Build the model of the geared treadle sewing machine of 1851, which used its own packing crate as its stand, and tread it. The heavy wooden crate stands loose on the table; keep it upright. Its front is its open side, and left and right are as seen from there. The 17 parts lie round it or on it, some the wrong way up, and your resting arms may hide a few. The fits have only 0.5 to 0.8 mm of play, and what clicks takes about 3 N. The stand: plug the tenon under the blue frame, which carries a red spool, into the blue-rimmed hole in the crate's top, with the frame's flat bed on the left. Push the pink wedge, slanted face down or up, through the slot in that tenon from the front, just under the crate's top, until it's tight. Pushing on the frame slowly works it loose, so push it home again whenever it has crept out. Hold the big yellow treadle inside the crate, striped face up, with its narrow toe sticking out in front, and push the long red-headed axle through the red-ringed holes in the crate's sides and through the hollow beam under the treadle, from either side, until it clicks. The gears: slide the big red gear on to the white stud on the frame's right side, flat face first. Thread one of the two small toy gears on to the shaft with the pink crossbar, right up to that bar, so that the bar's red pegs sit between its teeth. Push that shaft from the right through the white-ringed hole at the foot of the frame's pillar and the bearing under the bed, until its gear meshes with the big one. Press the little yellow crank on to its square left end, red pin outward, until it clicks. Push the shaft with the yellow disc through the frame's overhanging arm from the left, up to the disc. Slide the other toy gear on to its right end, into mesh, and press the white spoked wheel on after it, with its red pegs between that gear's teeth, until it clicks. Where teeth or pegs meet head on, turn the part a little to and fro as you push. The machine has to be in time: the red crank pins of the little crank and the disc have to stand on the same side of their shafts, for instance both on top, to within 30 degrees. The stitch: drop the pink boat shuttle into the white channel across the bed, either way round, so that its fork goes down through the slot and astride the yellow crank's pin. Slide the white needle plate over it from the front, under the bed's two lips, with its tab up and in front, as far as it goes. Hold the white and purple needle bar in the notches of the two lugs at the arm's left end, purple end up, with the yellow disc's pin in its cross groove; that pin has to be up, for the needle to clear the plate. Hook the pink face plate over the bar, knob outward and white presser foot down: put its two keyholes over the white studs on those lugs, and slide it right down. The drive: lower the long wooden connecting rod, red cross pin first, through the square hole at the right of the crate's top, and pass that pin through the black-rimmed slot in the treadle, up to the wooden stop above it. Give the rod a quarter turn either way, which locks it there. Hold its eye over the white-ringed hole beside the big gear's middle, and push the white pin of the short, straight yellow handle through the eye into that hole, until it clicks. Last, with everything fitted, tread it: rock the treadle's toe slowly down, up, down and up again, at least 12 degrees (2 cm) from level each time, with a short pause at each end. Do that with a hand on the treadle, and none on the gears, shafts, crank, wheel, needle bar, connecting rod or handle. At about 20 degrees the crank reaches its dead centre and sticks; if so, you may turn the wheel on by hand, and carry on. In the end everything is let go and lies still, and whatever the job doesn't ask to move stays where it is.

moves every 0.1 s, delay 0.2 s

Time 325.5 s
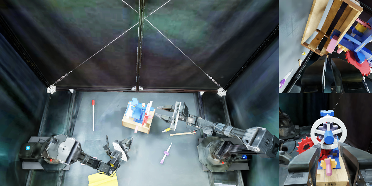C563 R530746350404500528528500596031 L499788324549524584468416543000

L502499493
L501500497
hold
hold
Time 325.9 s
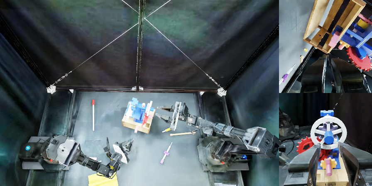C563 R530746350404500528528500596031 L500787321551524583468416544000

R498523486503499485500
R496545473506497470500
R493560463509494460500
R492563462510492456500
R496556462511490456500
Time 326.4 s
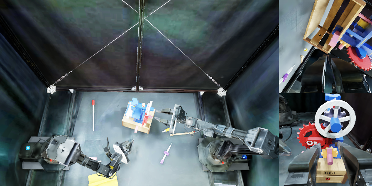C563 R529756345406520527525489596031 L500787321551524582468416544000

R501552461511488456500
R505545458512484456500
R507540457512482457500
R508532453510480458500
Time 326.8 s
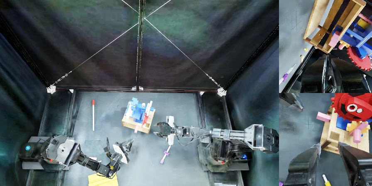C563 R529776331426563522500467594031 L500787321551524582468416544000

R508527451509478459500
R509521448508476460500
R510517446507475460500
R514514444505473462500
